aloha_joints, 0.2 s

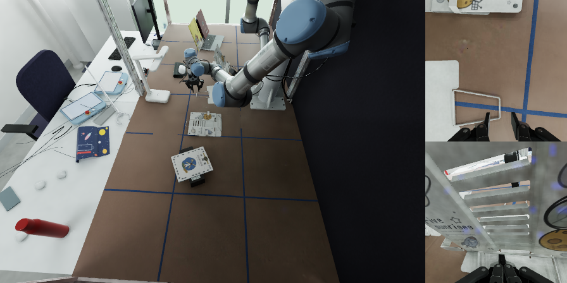R joints 1 -62 87 -41 48 69, 314 -11 18, 68 36 -64, 25 -93 -27, 0. L joints -36 -154 -55 -100 -116 -159, 548 -10 42, -4 0 -100, 100 8 -4, 41. Camera 375 1096 1008, 2 -55 -84, -100 -3 0
[-0.624, -2.695, -0.968, -1.754, -2.032, -2.773, 0.46, 0.010, -1.083, 1.522, -0.714, 0.831, 1.208, 0.00]

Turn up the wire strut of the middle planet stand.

[-0.623, -2.700, -0.960, -1.758, -2.031, -2.773, 0.46, 0.009, -1.085, 1.522, -0.718, 0.831, 1.208, 0.00]
